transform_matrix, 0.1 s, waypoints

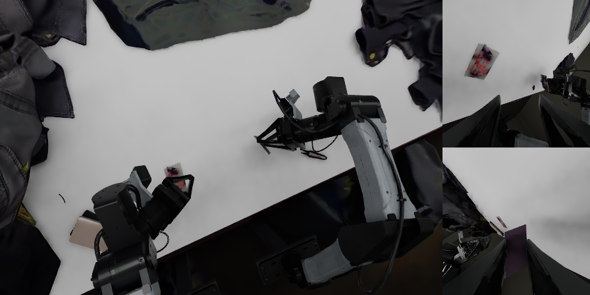R 394 -182 82, 1 75 -66, -50 -57 -65, 34. L 364 56 119, 15 -66 -74, 51 -58 63, 62. Camera 493 36 701, -12 -16 -98, -32 -93 19
right matrix: 0.865 -0.501 0.006 0.394 -0.335 -0.569 0.751 -0.182 -0.373 -0.652 -0.660 0.082; gripper: 0.034
left matrix: 0.843 0.514 0.155 0.364 0.476 -0.582 -0.660 0.056 -0.250 0.630 -0.735 0.119; gripper: 0.062

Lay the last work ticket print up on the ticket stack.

right matrix: 0.830 -0.549 0.094 0.405 -0.375 -0.426 0.824 -0.138 -0.413 -0.719 -0.559 0.122; gripper: 0.030
left matrix: 0.794 0.591 0.146 0.369 0.462 -0.430 -0.775 0.049 -0.395 0.683 -0.614 0.138; gripper: 0.066
